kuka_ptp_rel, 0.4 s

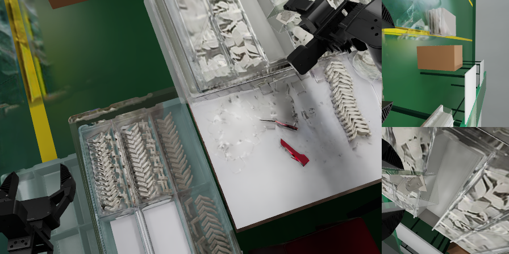R joints 53 -120 -38 -77 9 -7 24, 665 -460 192, 75 0 -66, 55 56 62, 56. L joints 2 7 9 -157 15 77 -3, 474 223 187, 95 -15 -28, -15 -99 2, 94. Camera 136 -1 969, 38 -13 -92, -32 -95 0

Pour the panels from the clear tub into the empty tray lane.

R: PTP_REL {A1 -1.11, A2 -1.88, A3 1.84, A4 0.22, A5 7.52, A6 -2.32, A7 -2.38}
R: GRIP(39.9)
